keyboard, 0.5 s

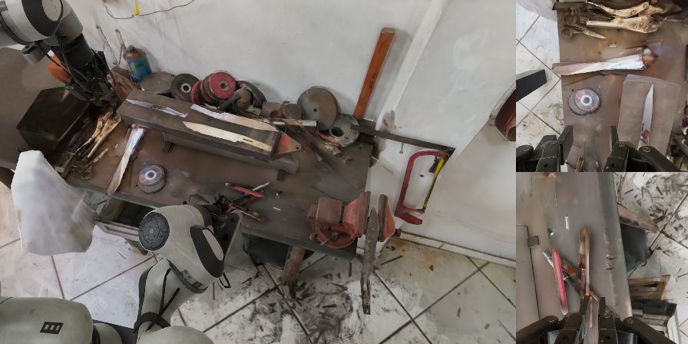R -92 880 420, 28 84 47, -36 54 -76, 13. L -409 656 662, 13 99 -3, 25 0 97, 44. Camera 957, 0 84 54, 100 0 0

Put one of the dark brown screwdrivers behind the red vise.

R> d1
